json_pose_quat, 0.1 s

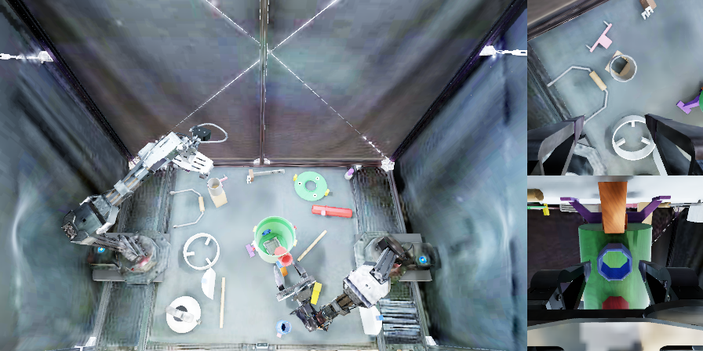R -43 -79 87, 90 44 2, -44 90 1, 59. L 224 227 318, 9 -9 -99, -42 -91 4, 60. Camera -248 10 1228, 45 -1 -89, 0 -100 1
{"right": {"position": [-0.043, -0.079, 0.087], "rotation": [0.694, -0.153, 0.684, 0.164], "gripper": 0.059}, "left": {"position": [0.224, 0.227, 0.318], "rotation": [0.034, 0.975, -0.212, 0.055], "gripper": 0.060}}

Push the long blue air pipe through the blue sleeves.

{"right": {"position": [-0.060, -0.090, 0.086], "rotation": [0.687, -0.163, 0.688, 0.166]}, "left": {"position": [0.184, 0.205, 0.309], "rotation": [0.044, 0.958, -0.276, 0.065], "gripper": 0.063}}
